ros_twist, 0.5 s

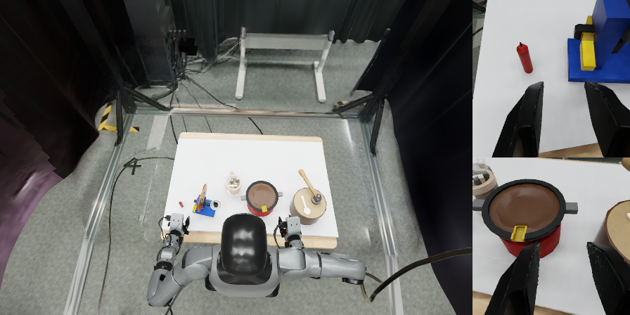R 199 -165 187, 89 17 -43, 18 -98 -1, 37. L 220 260 99, 85 -14 -51, -17 -99 0, 33. Camera -124 22 1224, 50 1 -87, 2 -100 0

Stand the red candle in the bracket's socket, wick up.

right_twist: {linear: {x: 0.000, y: 0.000, z: 0.000}, angular: {x: 0.00, y: 0.00, z: 0.00}}
right_gripper: {position: 0.038}
left_twist: {linear: {x: 0.078, y: 0.033, z: -0.033}, angular: {x: -0.01, y: 0.01, z: 0.01}}
left_gripper: {position: 0.032}
